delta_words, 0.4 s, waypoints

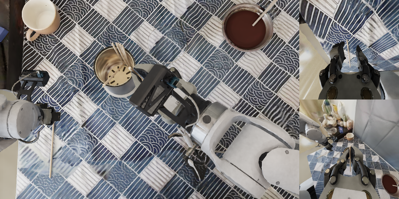R -37 504 105, -76 30 58, 60 -5 80, 3. L -305 817 47, 3 99 10, 100 -2 -6, 31. Camera 866, -2 99 11, 100 2 0

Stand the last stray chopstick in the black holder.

R left 9 up 15 away 5 tipaway 1 cw 2 tipleft 4 close 3 L left 7 down 7 near 2 tipnear 4 ccw 1 tipleft 1 close 1
